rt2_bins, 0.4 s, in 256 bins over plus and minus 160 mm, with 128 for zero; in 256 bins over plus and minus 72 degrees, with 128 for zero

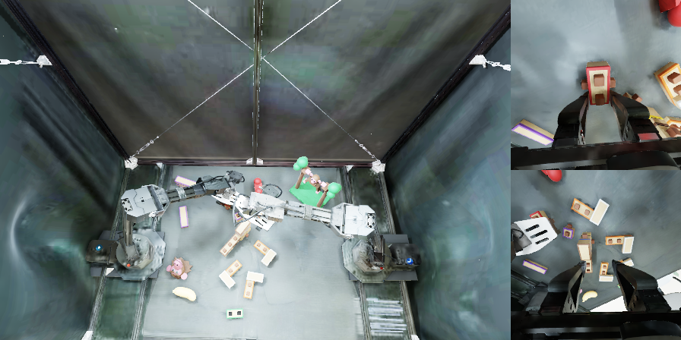R 89 5 184, 0 -2 -100, -64 -77 1, 45. L 212 114 19, 1 -1 -100, -35 -94 1, 30. Camera -223 8 1241, 45 -1 -89, 1 -100 2

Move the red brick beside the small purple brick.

0 128 128 128 128 128 128 65 127 128 127 128 128 128 255
